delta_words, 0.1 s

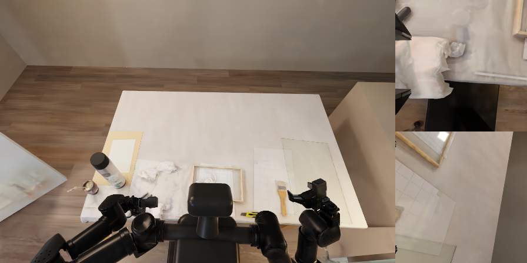R 466 1013 340, -27 59 76, 94 -1 34, 107. L -282 1177 267, 30 95 4, 6 2 -100, 63. Camera 1270, -1 83 55, 100 1 0

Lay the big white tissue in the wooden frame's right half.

L right 1 down 31 near 5 tipnear 1 ccw 1 tipright 1 close 39
